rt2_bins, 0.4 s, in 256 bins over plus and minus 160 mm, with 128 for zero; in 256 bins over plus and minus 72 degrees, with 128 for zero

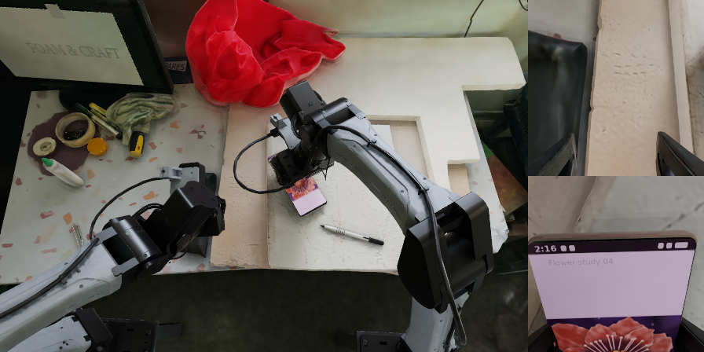R 352 -66 85, 3 20 -98, 54 -83 -15, 70. L 261 105 118, 57 -21 -79, 4 -96 29, 52. Camera 56 -14 805, 37 2 -93, 5 -100 0

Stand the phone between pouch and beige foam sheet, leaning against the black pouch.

0 116 181 137 161 148 118 104 115 112 154 95 108 143 130
